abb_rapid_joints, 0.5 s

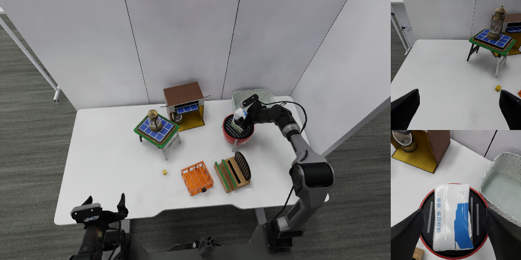R joints 1 102 -78 31 42 -54, 454 -222 191, 52 38 -77, 60 -80 1, 73. L joints 9 0 -28 -5 60 4, 116 303 255, 89 1 -46, 2 -100 1, 100. Camera -97 25 1035, 51 -4 -86, -6 -100 0
T_ROB_R: MoveAbsJ [1.2,102.4,-78.5,31.4,41.8,-54.4], vmax, fine, tool0;
T_ROB_R: g_MoveTo 73.1;
T_ROB_L: MoveAbsJ [9.1,0.1,-28.3,-4.5,59.8,3.7], vmax, fine, tool0;
T_ROB_L: g_MoveTo 99.6;

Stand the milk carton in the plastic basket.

T_ROB_R: MoveAbsJ [1.4,103.0,-78.2,32.2,40.9,-55.2], vmax, fine, tool0;
T_ROB_R: g_MoveTo 66.4;
